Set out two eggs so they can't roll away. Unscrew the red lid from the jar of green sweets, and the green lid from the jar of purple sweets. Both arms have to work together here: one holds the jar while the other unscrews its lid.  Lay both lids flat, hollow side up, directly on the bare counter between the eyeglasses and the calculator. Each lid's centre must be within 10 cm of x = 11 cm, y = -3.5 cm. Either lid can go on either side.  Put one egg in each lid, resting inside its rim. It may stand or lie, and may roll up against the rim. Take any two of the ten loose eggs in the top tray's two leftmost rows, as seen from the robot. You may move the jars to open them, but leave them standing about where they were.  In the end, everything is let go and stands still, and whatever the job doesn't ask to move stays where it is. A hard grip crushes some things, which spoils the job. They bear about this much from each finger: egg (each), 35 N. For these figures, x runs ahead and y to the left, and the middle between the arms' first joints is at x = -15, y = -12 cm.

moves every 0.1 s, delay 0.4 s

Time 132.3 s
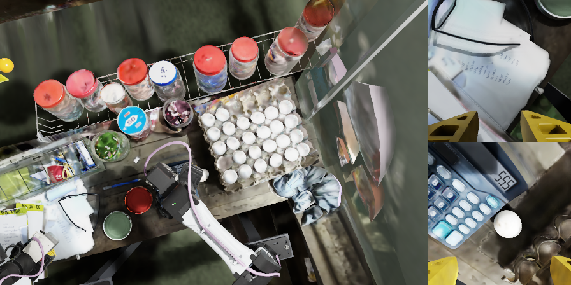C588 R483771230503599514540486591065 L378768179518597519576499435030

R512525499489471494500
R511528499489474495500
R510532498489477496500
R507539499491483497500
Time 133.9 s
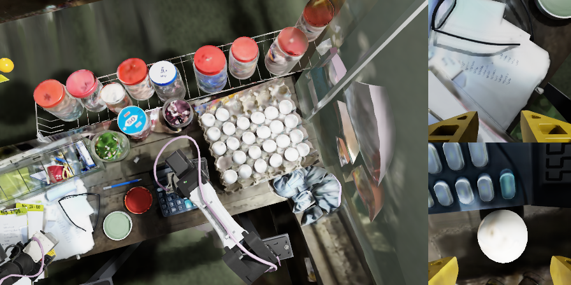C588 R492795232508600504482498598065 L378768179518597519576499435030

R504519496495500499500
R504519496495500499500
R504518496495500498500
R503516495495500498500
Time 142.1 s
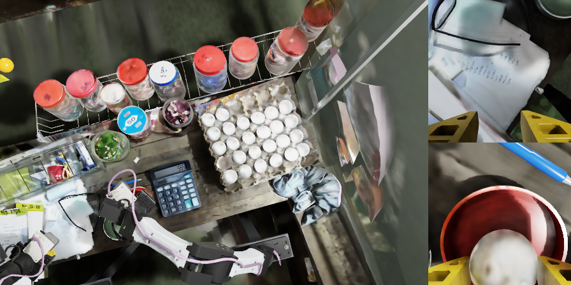C588 R440802209488598512569500572051 L378768179518597519576499435030

R510457504
R525446508502501500500
R538437513503502500500
R552435519504504499500
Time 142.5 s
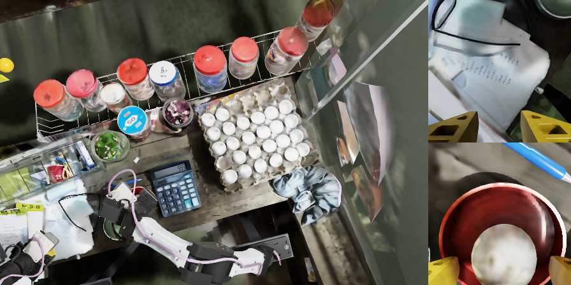C588 R440801209489599512569499572063 L378768179518597519576499435030

R563442520504505497500
R569450517504505494500
R570455514503505492500
R570455514502506492500
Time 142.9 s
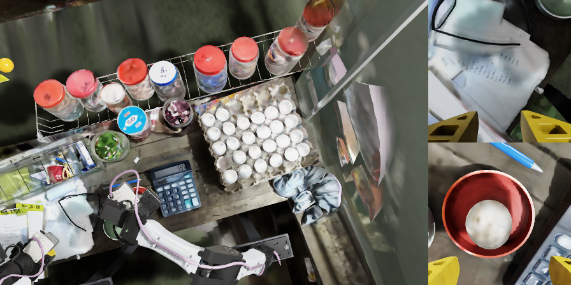C588 R446788210489598513571499571063 L378768179518597519576499435030

R571455514502507493500
R566464512502507493500
R560472509501506494500
R554480506501506494500
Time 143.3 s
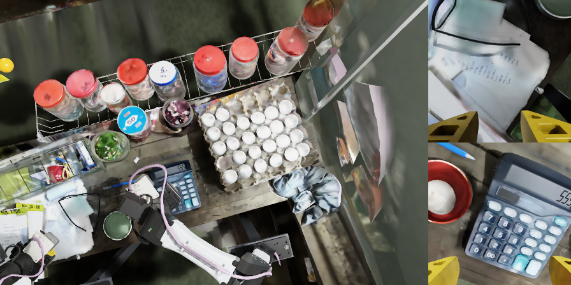C588 R464772217492598518576494565063 L378768179518597519576499435030

R541488503500504495500
R541491503500505495500
R543492504500506496500
R550492506500509496500
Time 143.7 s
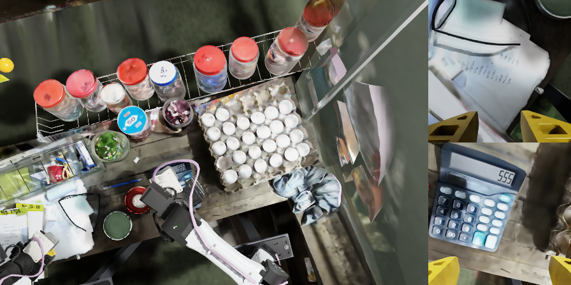C588 R481762223498598521582489557063 L378768179518597519576499435030

R541491504501507497500
R536495503501506497500
R532499502501505497500
R531502502500505497500
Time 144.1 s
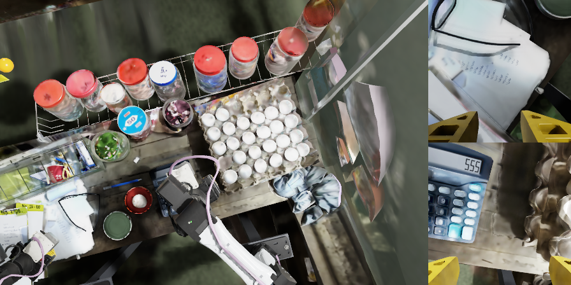C588 R495760226505598521586485549063 L378768179518597519576499435030

R527500503501505498500
R522498503502503499500
R517496502503502500500
R514497502503502500500
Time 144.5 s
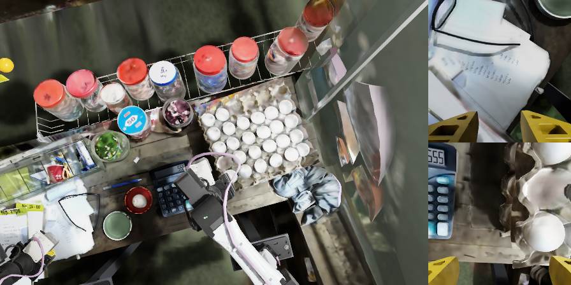C588 R505761228510598519589482542063 L378768179518597519576499435030

R512498501
R511500501502501500500
R512500501502501500500
R512500502502502500500
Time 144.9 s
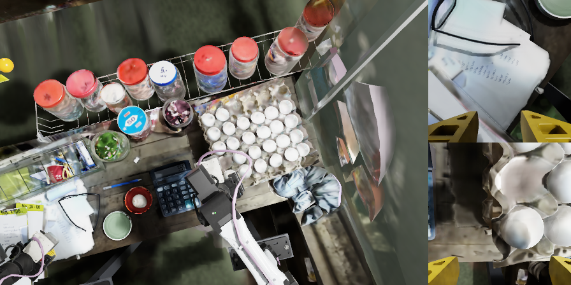C588 R510762229512597519590481539063 L378768179518597519576499435030

R510498501
R507497501
R505495500
R505495499
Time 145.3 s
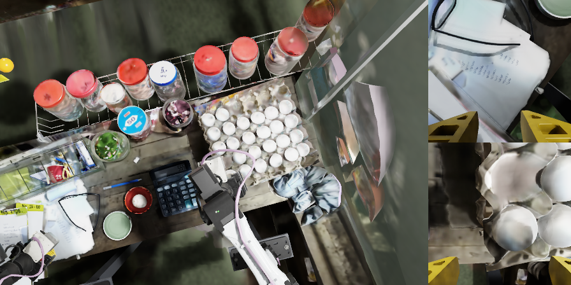C588 R512764229513597519591480537063 L378768179518597519576499435030

R506495499
R506495499
R505495499
R503497499
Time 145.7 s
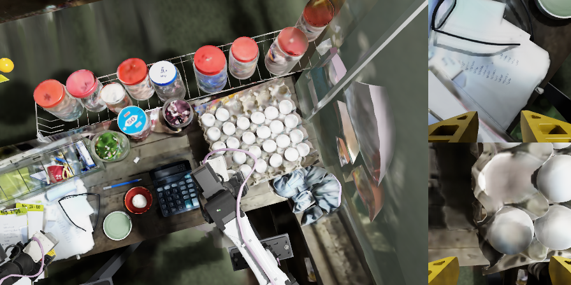C588 R513765230514597519591480536063 L378768179518597519576499435030

hold
hold
hold
R501503500499500499495
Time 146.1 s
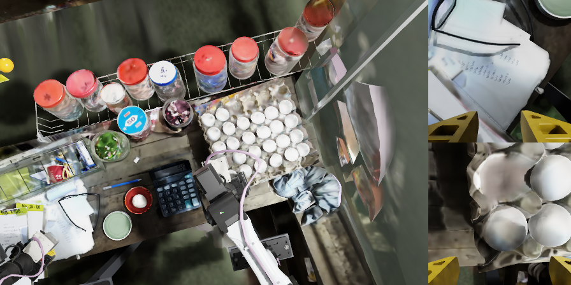C588 R514763230513597521591480535063 L378768179518597519576499435030

R501505501499500499495
R501510503499500499493
R500514505500500500493
R500516507500500500494
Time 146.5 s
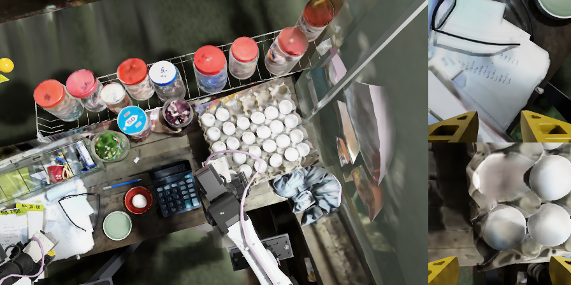C588 R514763230513597521591480536062 L378768179518597519576499435030

R498515508
R497513509
R497512508
R497512507
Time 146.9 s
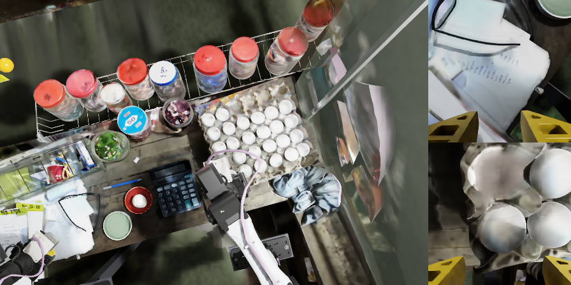C588 R515766229514597520591479536053 L378768179518597519576499435030

R497513507
R497512506
R498511506
R497508505
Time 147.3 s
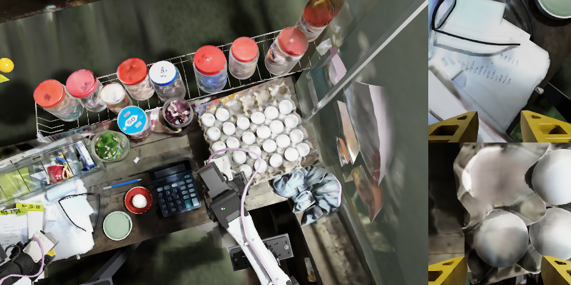C588 R516769230514597520591479536052 L378768179518597519576499435030

R497506505
R497505504
R497505503
R497505503
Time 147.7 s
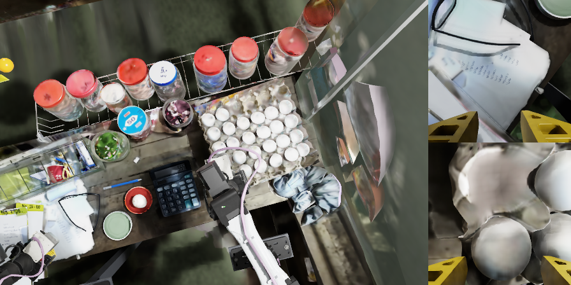C588 R516771231514597521591479536052 L378768179518597519576499435030

R497505502
R498504502
R498502501
hold
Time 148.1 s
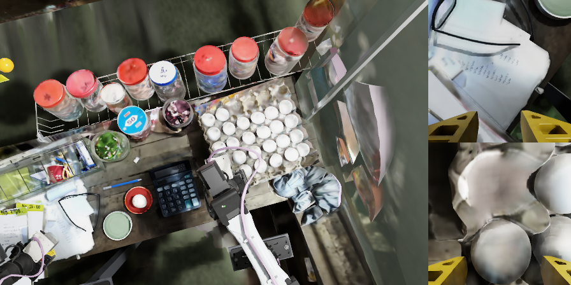C588 R516772231514597521591479536052 L378768179518597519576499435030

hold
hold
hold
R499500500500500501495
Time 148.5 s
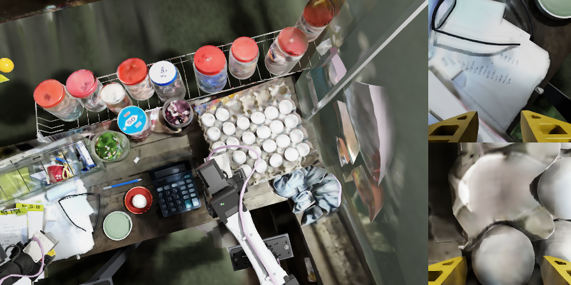C588 R515773232514597521591479536052 L378768179518597519576499435030

R499500500500500501495
R499500500500500501493
R500500499500500500493
R500500499500500500493
R500500499500500500493
R500500499500500500493
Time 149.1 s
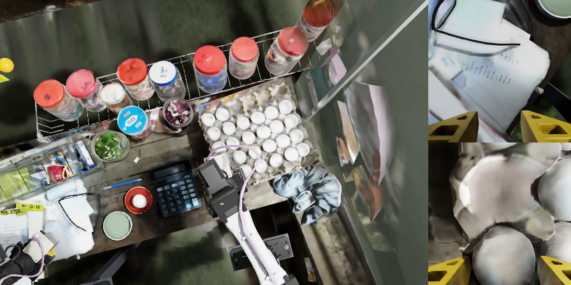C588 R515773232514597521591480536045 L378768179518597519576499435030

R500500499500500500495
R500500499500500500495
R500495499500500500506
R500490499
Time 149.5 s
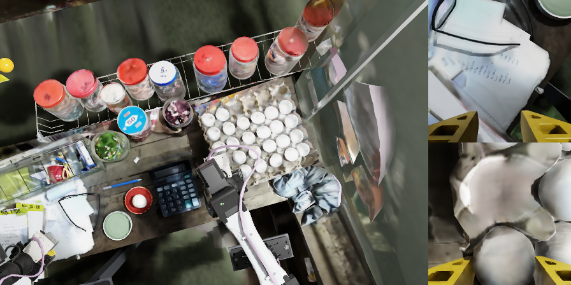C588 R515773232514597521591480536041 L378768179518597519576499435030

R500477500
R499464500
R489459498501497501500
R480464494500494501500
R470479486499490501500
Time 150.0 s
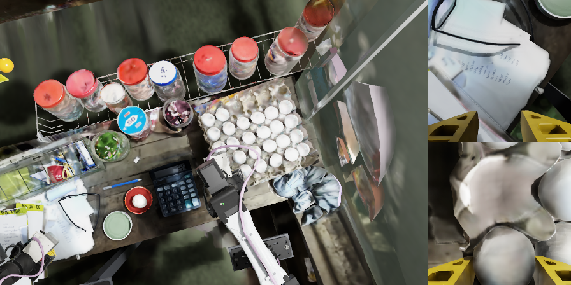C588 R515772232514597520591480536040 L378768179518597519576499435030

R463490483498488501500
R460496482499488502500
R458498484500489503500
R457500485501490504500
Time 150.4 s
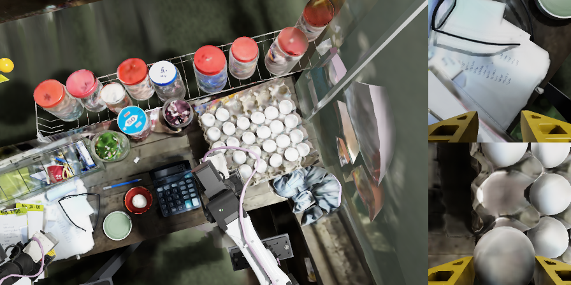C588 R511761232511597523590481539040 L378768179518597519576499435030

R456501486502490505500
R465499492503494505500
R465500492503494506500
R463502491503494506500
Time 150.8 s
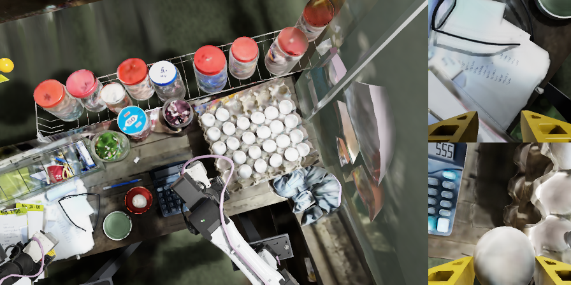C588 R499762225508597521582482554040 L378768179518597519576499435030

R457505486502492506500
R464505489501494505500
R464505489501495505500
R462505489501495505500
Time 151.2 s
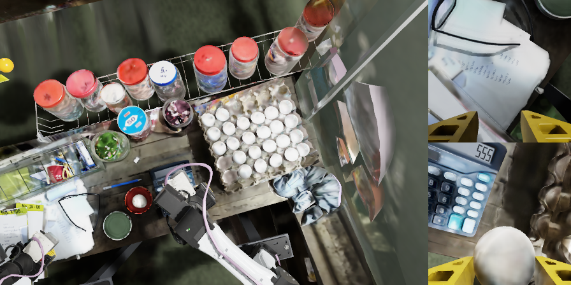C588 R489764220503598522577484562040 L378768179518597519576499435030

R456506485501493506500
R462502489502495506500
R461501490502496507500
R458500489502496508500
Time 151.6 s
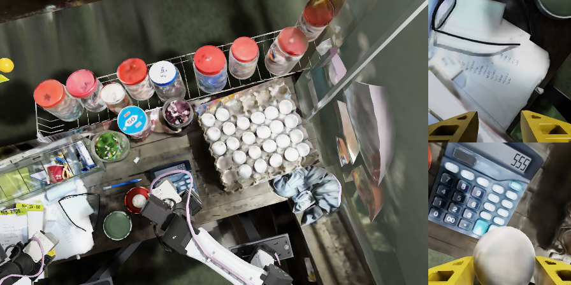C588 R479768215499598521572486568040 L378768179518597519576499435030

R452502486501495508500
R460501488501496507500
R460501488501496507500
R459501487501497507500
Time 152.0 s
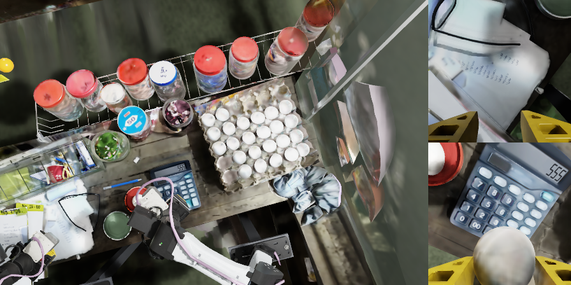C588 R469772209496598520566487574040 L378768179518597519576499435030

R452503484500496507500
R460502487500497506500
R461502487500498506500
R460502486500498506500
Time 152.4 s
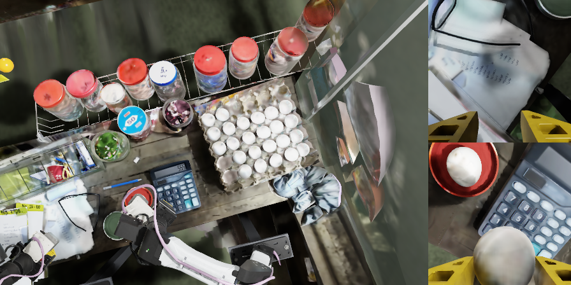C588 R459775204492598520562490578040 L378768179518597519576499435030

R453503482500497507500
R460502485500497506500
R462506486499498506500
R461508487499499506500
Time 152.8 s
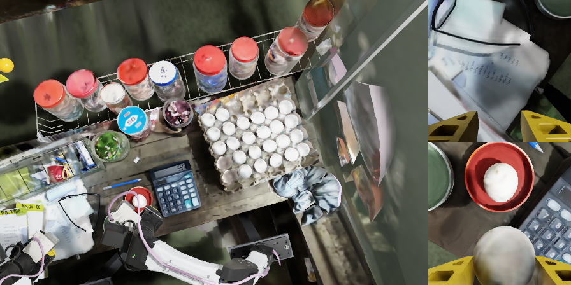C588 R449778199489598518559492581040 L378768179518597519576499435030

R455511485499499506500
R463508487499500506500
R468512489499500506500
R473514493499501506500
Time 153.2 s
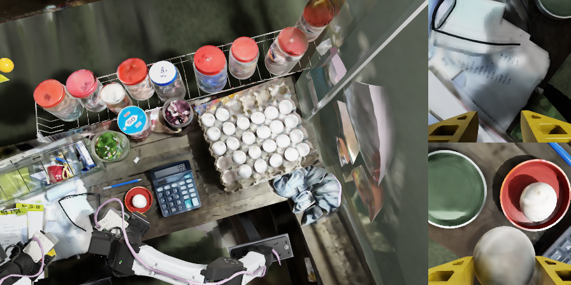C588 R438782194486598517556494583040 L378768179518597519576499435030

R471516494500501506500
R473513494500501505500
R478511495500501505500
R481507497500501506500
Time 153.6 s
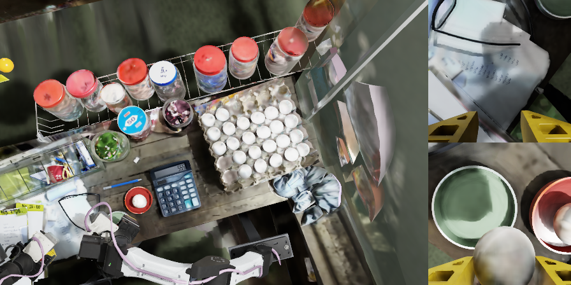C588 R429789190483598515555497584040 L378768179518597519576499435030

R484507498500501505500
R487509498500500504500
R491512498
R493511497
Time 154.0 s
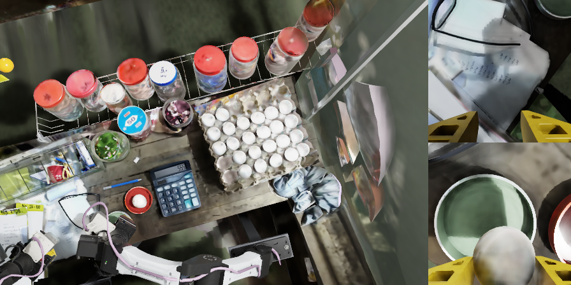C588 R426794189483597514555498583040 L378768179518597519576499435030

R494511498
R494511498
R494511498
R494509498
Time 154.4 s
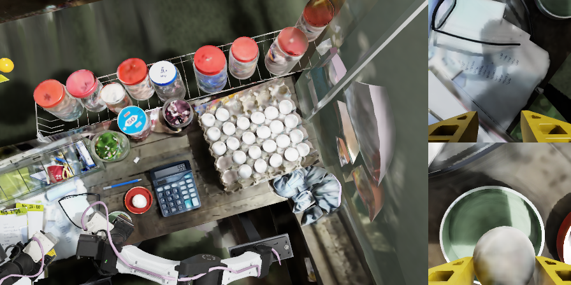C588 R424796189480597514555499583040 L378768179518597519576499435030

R495506498
R495504498
R496503497
R495503498
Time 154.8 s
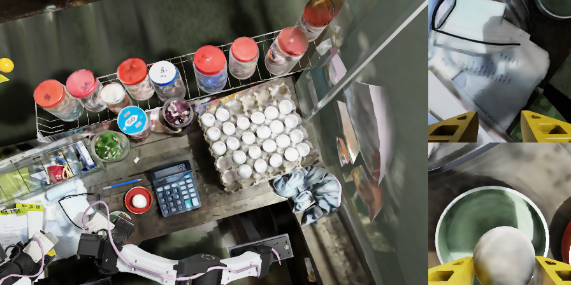C588 R423798189480597514555500583040 L378768179518597519576499435030

R496503498
R496503498
R497501498
R498500498
R498499500
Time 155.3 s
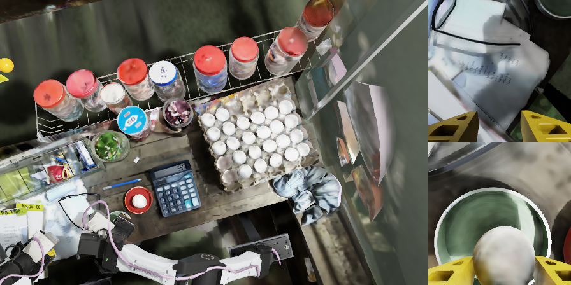C588 R423799189479597514555500583040 L378768179518597519576499435030

R498499501
R499499501
R499498501
R499498501
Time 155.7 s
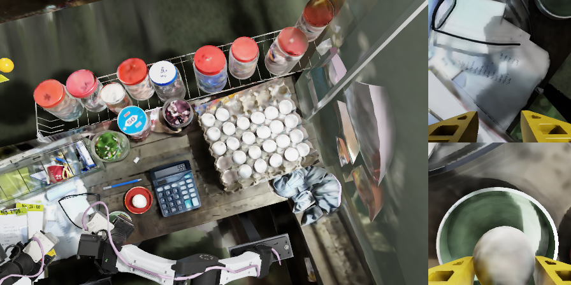C588 R422800188479597514555500584040 L378768179518597519576499435030

R499498501
R499499501
hold
R499499501
R499498501
R499498501
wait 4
R501500500500501500524
R501500500500501500524
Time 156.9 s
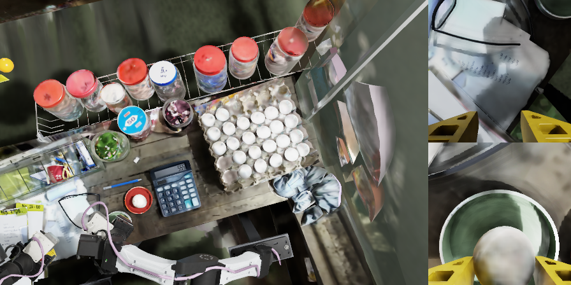C588 R422800189479597514555500583040 L378768179518597519576499435030

R501494501500500500514
R501487501
R502475501
R504465501
R515455503
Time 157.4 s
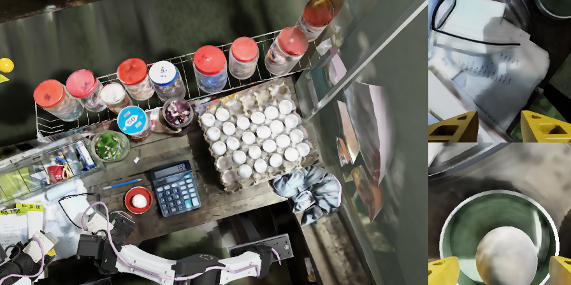C588 R422800189479597514556500583063 L378768179518597519576499435030

R525449504
R539441507
R548435511
R554440513
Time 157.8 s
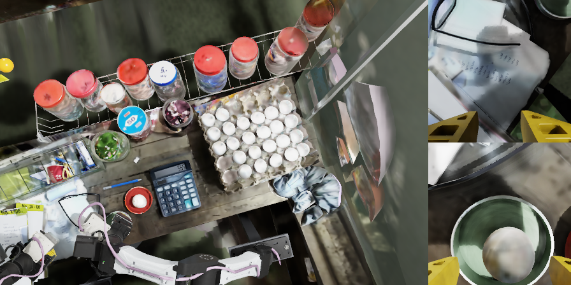C588 R421795189478597514556501583063 L378768179518597519576499435030

R556448512
R546465507499498496500
R537478502499498495500
R526491499498498495500
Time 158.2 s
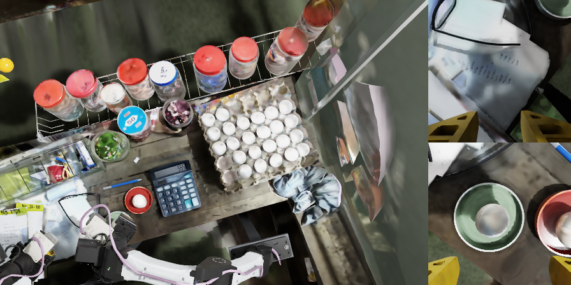C588 R429778191476596515556501583063 L378768179518597519576499435030

R519497497498498496500
R514498498498498498500
R512497498
R511495499
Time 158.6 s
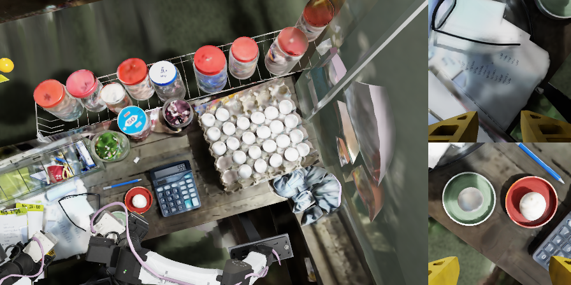C588 R440765194477596516557500582063 L378768179518597519576499435030

R510494499
R508494499
R505496499
R502500499
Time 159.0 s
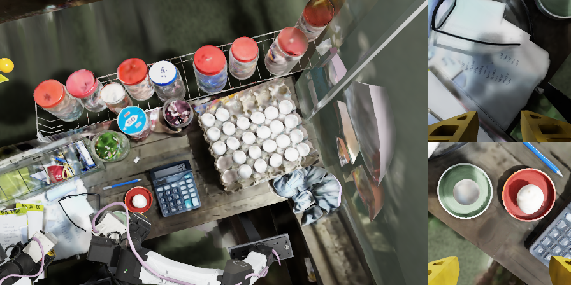C588 R441766194479597515556499583063 L378768179518597519576499435030

R501503500
R500503500
R500502500
hold
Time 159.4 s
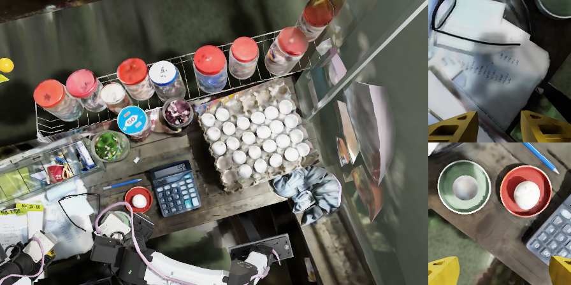C588 R443764194478596515555500583063 L378768179518597519576499435030

hold
hold
hold
hold
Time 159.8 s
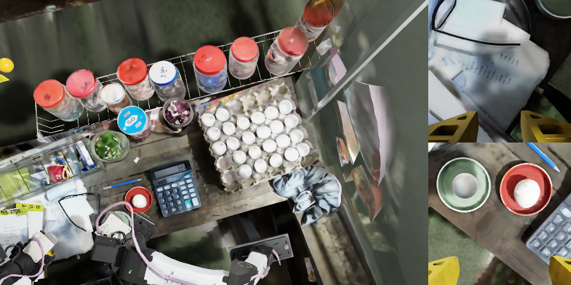C588 R443764194479597514555500583063 L378768179518597519576499435030

hold
hold
hold
hold
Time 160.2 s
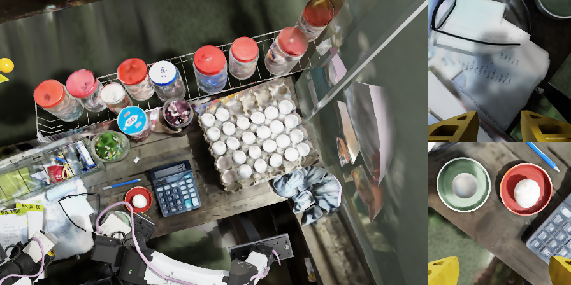C588 R443764194479597514555500583063 L378768179518597519576499435030

hold
hold
hold
hold
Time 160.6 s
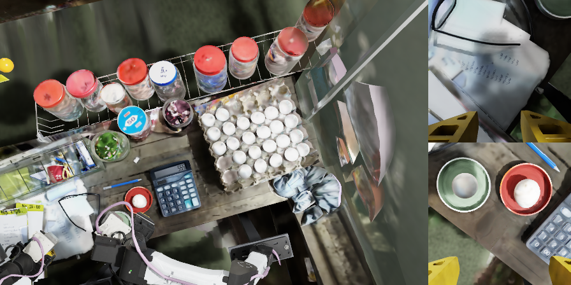C588 R443764194479597514555500583063 L378768179518597519576499435030

done
